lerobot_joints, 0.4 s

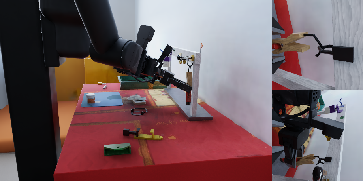R joints 9 -94 56 -124 -51 -35 -5, 284 -224 188, 64 68 -36, 70 -71 -10, 37. L joints -29 4 -76 -84 47 7 55, 428 -184 114, 85 -32 -41, -31 -95 8, 41. Camera 73 -1070 334, 15 96 -24, 99 -15 0
{"right_j1.pos": 8.9, "right_j2.pos": -93.6, "right_j3.pos": 56.4, "right_j4.pos": -123.6, "right_j5.pos": -50.5, "right_j6.pos": -35.2, "right_j7.pos": -5.5, "right_grip.pos": 35, "left_j1.pos": -29.2, "left_j2.pos": 4.1, "left_j3.pos": -76.5, "left_j4.pos": -83.5, "left_j5.pos": 47.0, "left_j6.pos": 7.4, "left_j7.pos": 54.7, "left_grip.pos": 39}

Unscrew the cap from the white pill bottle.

{"right_j1.pos": 6.1, "right_j2.pos": -91.2, "right_j3.pos": 52.4, "right_j4.pos": -121.4, "right_j5.pos": -46.1, "right_j6.pos": -28.7, "right_j7.pos": 6.6, "right_grip.pos": 40, "left_j1.pos": -28.8, "left_j2.pos": 13.6, "left_j3.pos": -77.5, "left_j4.pos": -100.4, "left_j5.pos": 51.1, "left_j6.pos": 14.9, "left_j7.pos": 59.9, "left_grip.pos": 38}
